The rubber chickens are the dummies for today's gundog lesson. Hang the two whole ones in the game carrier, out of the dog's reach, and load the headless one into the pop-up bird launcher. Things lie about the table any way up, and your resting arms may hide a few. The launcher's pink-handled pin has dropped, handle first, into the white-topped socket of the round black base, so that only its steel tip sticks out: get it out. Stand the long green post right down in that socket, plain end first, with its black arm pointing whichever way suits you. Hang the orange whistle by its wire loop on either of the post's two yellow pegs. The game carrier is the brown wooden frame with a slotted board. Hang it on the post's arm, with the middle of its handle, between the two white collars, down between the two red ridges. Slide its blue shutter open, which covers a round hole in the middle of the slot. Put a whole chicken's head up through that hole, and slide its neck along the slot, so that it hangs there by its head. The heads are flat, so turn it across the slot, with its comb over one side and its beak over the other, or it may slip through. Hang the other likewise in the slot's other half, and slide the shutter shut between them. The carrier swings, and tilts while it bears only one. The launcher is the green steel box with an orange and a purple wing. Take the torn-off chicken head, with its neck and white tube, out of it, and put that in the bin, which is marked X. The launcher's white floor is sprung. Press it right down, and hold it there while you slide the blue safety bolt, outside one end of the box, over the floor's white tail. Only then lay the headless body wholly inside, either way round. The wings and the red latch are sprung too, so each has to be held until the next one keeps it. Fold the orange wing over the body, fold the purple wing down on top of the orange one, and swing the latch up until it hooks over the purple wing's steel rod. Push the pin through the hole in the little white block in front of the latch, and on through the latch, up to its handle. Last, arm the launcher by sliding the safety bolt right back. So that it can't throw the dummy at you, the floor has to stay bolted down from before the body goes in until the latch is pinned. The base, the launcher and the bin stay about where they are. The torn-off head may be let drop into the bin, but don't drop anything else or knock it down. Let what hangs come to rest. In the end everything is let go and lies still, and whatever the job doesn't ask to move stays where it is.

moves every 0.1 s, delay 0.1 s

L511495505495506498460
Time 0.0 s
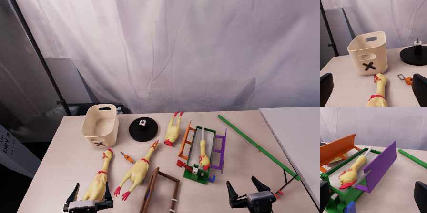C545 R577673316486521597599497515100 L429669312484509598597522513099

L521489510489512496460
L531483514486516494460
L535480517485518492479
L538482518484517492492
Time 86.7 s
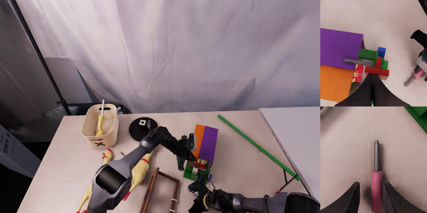C545 R540719309486596525587500548027 L535682344569572490482503402000

R507507497
R508506497
R508506497
R508506497
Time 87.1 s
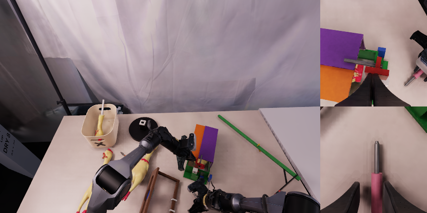C545 R541720309487596524588500548027 L535682344569572490482503402000

R506505498499500498472
R503503499500500499472
R501501500500500499488
R501501499500500499488
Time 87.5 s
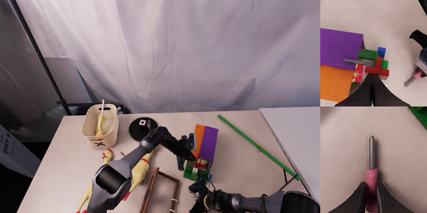C545 R542721308488596524588499548012 L535682344569572490482503402000

R501501499500500499488
hold
hold
hold
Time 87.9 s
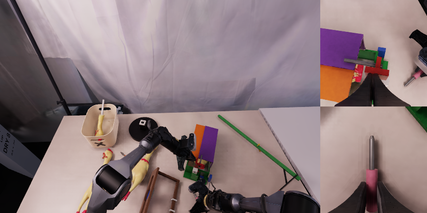C545 R542721309488596525588499548012 L535682344569572490482503402000

hold
R502487499
R502473499
R498467499500504504490
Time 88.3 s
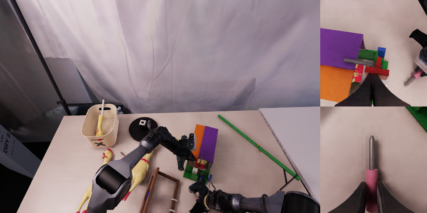C545 R543720308489596524587498548012 L535682344569572490482503402000

R492466501500508509490
R487474503501512515490
R485481506501515517490
R484485507502517519490
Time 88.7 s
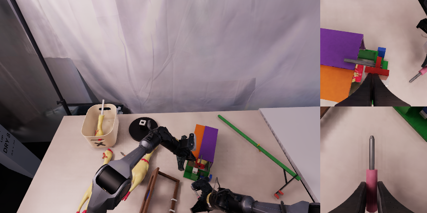C545 R542711307484596524592505540012 L535682344569572490482503402000

R484486508502518520490
R485487508502519521490
R485487509502519521490
R485487509502519521490
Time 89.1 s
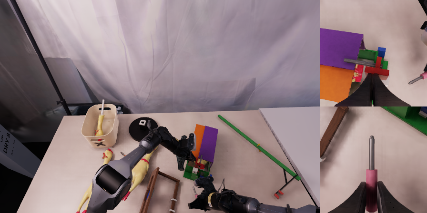C545 R538710308472592528595522522012 L535682344569572490482503402000

R486486510502518521490
R486485510502517522490
R486485509503516522490
R487483510502516523490
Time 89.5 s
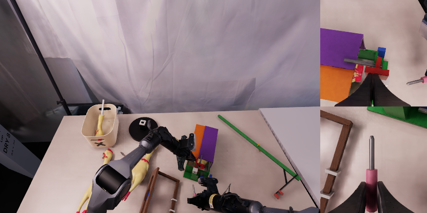C545 R535709309461586534592540504012 L535682344569572490482503402000

R488482510502516523490
R487479510502516524490
R487478510502514524490
R487475511502513523490
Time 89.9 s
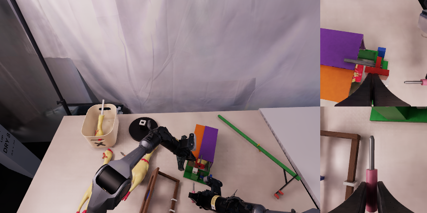C545 R533706311451577541580559487012 L535682344569572490482503402000

R487473511502514523490
R491477512502509518490
R495482513503506512490
R497485513502504509490
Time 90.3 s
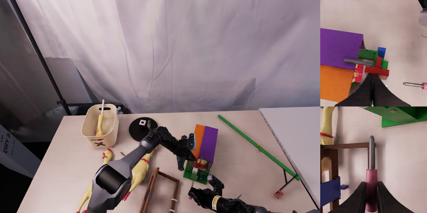C545 R530702313443568547567571477012 L535682344569572490482503402000

R498488512503502506490
R499489513503502505490
R498489512503501505490
R497490509503501504490
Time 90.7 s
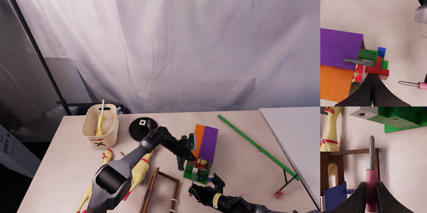C545 R531701316443566548564573476012 L535682344569572490482503402000

R496490507503500504490
R496490507503500503490
R496490507503501503490
R496490506503501503490
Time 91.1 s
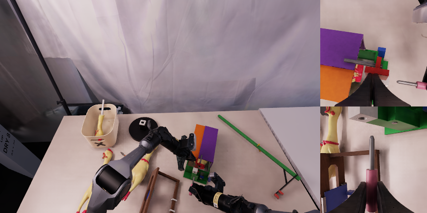C545 R531701316442566548564573476012 L535682344569572490482503402000

R496491505503500503490
R497493504502500503490
R498495503
R499497501
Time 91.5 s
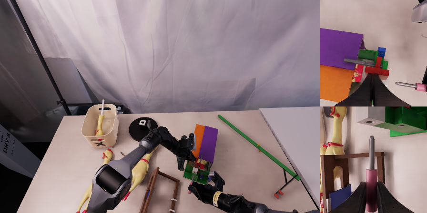C545 R530699318441564549562575477012 L535682344569572490482503402000

hold
hold
hold
R502499501
R504498502
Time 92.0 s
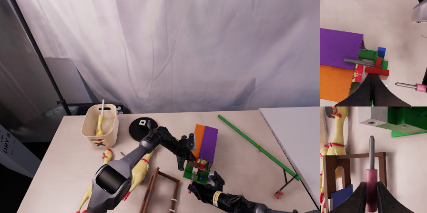C545 R530699318440563549562576477012 L535682344569572490482503402000

R504498502
R504499503
R503501503
R503501504
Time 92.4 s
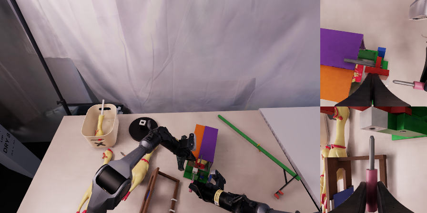C545 R532698319440563550561576478012 L535682344569572490482503402000

R501500503
R500501501
hold
R501502500
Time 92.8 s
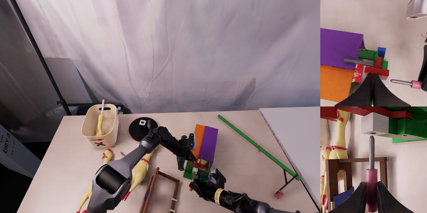C545 R532698320440563550561576478012 L535682344569572490482503402000

R501502500
R500502500
R500502499
hold
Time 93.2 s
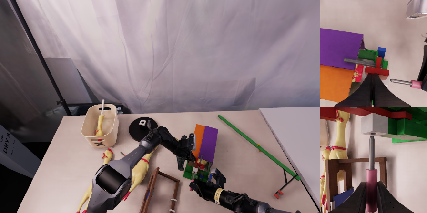C545 R532698320440563550561576478012 L535682344569572490482503402000

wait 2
R500502500
R500503501
R501502502
R502501504
R503500505
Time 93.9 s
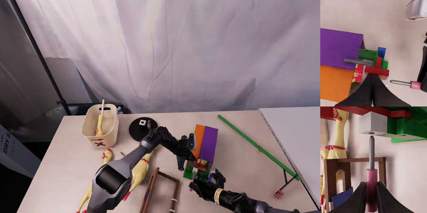C545 R532699320440563549561576478012 L535682344569572490482503402000

R502500505
R502499505501501500490
R502499505
R502499504
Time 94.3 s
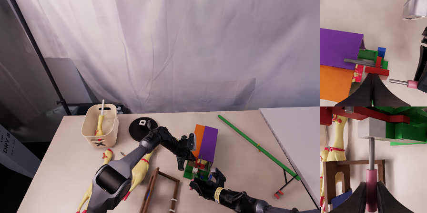C545 R532699321440563550562576479012 L535682344569572490482503402000

R502499504
R501499503
hold
hold
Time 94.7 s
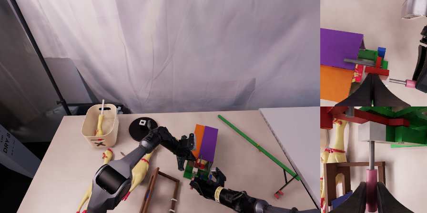C545 R533699322440563550561576478012 L535682344569572490482503402000

hold
hold
hold
hold
hold
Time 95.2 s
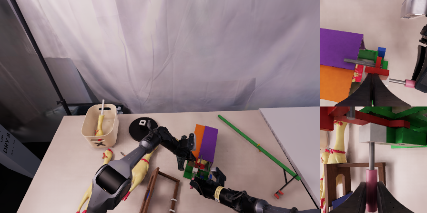C545 R533698322441563550561576478012 L535682344569572490482503402000

R501500503
R503500506
R504500508
R504500508
R504500509
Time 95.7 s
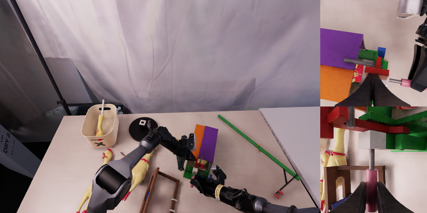C545 R534698325441563550561576478012 L535682344569572490482503402000

R504500509
R504500509
R504500508
R503500506
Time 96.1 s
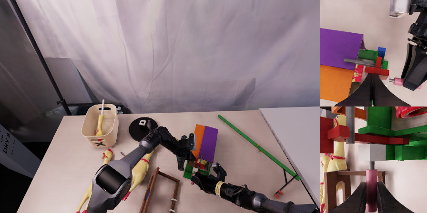C545 R535699328440563550561576478012 L535682344569572490482503402000

R503500506
R503500507
R503500506
R502499503
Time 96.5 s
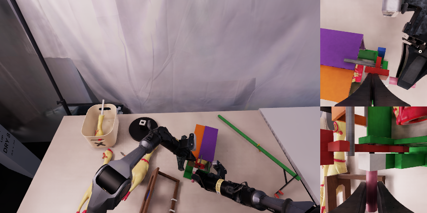C545 R535699329440563550561576479012 L535682344569572490482503402000

R501499502
R501499502
R501499502
R501499502
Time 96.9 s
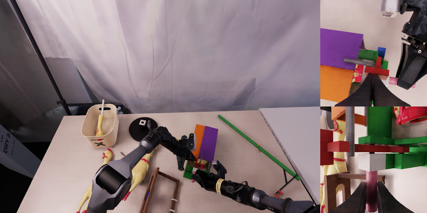C545 R535699329440563550561576479012 L535682344569572490482503402000

R501500502
R501500502
R501499502
R501500502
R501500502
R501500502
R501500502
R501500502
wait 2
R501500501500500499514 L488492503
R501500501500500499514 L476484506
R501500501500500499510 L474481508506499502540
R501503497 L476478514514498504540
R512497489500501498520 L485475524523496503533
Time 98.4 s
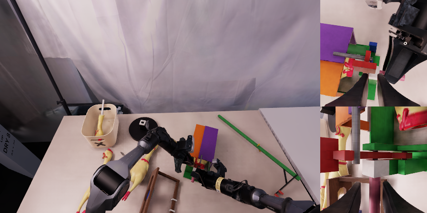C545 R536698331441562551561576479025 L530683340565575486478501402032

R523489482501503497520 L491476529527495503513
R535490484502509493509 L497478532529494502500
R542495490503514490500 L498478533530494501500
R533500495503511491500 L497478531523493498500
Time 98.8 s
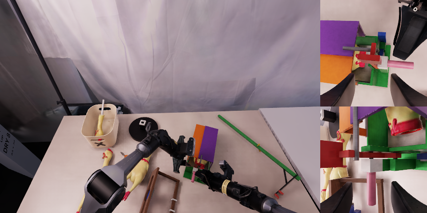C545 R545693329449563558563574475044 L530681343559580505477523406044

R534499499503513492500 L496475533523493497500
R537496500503516492500 L496473535525493497500
R531497500503513494500 L497473532522494497500
R533496499502514494500 L497472534523495496500
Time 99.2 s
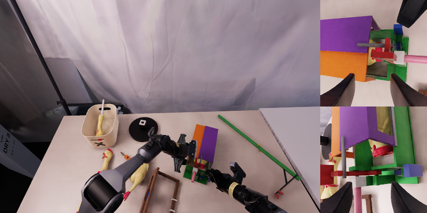C545 R556692330464564568564570467044 L530680348557579522478540411044

R536493500502516494500 L496471537525494495500
R530494499501513495500 L495471534522494495500
R532492499500516497500 L495469536524495495500
R535487500500519498500 L495467538527495495500
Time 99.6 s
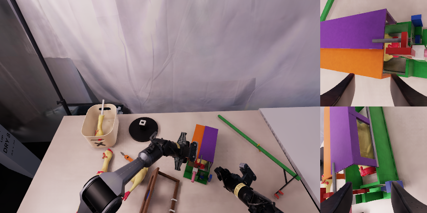C545 R566690330479564574561567458044 L530680353557574536479555419044

R526489501500514498500 L495468533522495495500
R527487500499515499500 L495466534524495494500
R529484500498517501500 L494465536526495494500
R532480499497520503500 L493463538530496494500
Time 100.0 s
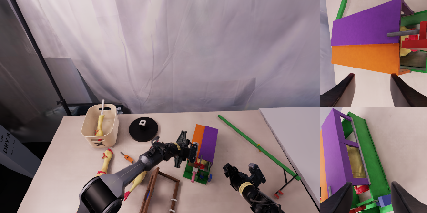C545 R576685331495566575551567445044 L530679358556566550479570432044

R531480498495521504500 L492461539532496494500
R528481499495521506500 L492459536533497494500
R526482500495521508500 L491458534533497494500
R525485503495520509500 L492457530533498494500
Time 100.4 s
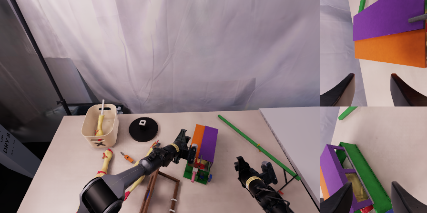C545 R585678331509570571529567431044 L530676365557549566479586454044

R524487506495519510500 L492457528532499494500
R524492510495519510500 L493458524532500494500
R525496513495519511500 L494459521531501495500
R528500515496519511500 L494459517531503494500
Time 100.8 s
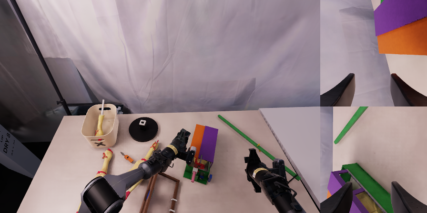C545 R592674334515574566506565425044 L529671368559531575479595477044

R530503517497519511500 L495459513531505494500
R533507519498519511500 L495463512523503494500
R535509520499519511500 L492467513515500494500
R523506515500512507500 L491470513509498494500
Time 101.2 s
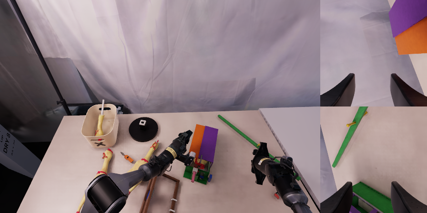C545 R604678341520581555475558423044 L531668368565513575478597502044

R524507515501511507500 L490472514507497494500
R529508518502513507500 L490473514507497495500
R525507516502511506500 L490473514507497495500
R527509516502512506500 L492476511506498495500
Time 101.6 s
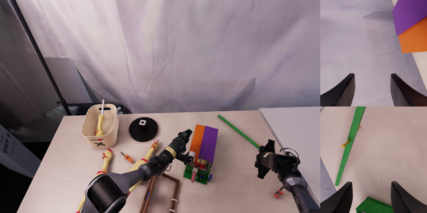C545 R612681345520584551458554427044 L530666370564510576479598504044

R531512516503514507500 L496480507504499496500
R529511515503512506500 L499485503503500497500
R530512515503513507500 L500491501
R530513514503513507500 L500496500
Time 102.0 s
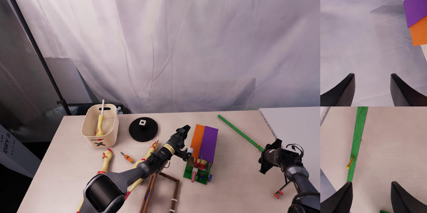C545 R621686349520585548443550435044 L529661372564505577482598508044

R530513514503512506500
R520508510503508503500
R517506508503506502500
R516505507503506502500
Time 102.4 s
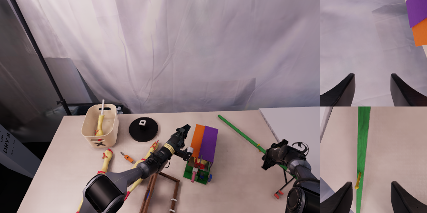C545 R628690352520586547433547442044 L529661372564505577483598508044

R516506507502506502500
R514505507502505502500
R512504506502504501500
R511503506502504501500
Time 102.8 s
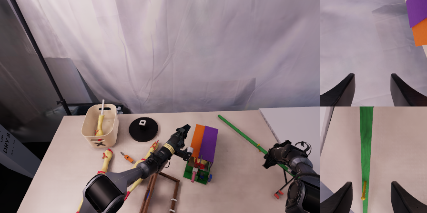C545 R633693354519587546427544447044 L529661372564505577483598508044

R510502505502503500500
R510502505502503500500
R510502505502503500500
R508501504502502500500
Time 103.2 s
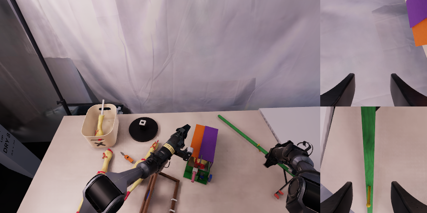C545 R636694355519587546425543450044 L529661372564505577483598508044

R505500503
R503499503
R502498503
R502498503
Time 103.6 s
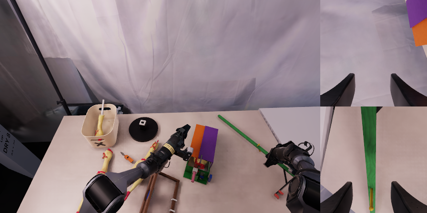C545 R636695355519587546423542452044 L529661372564505577483598508044

R502498502
R502499502
hold
hold
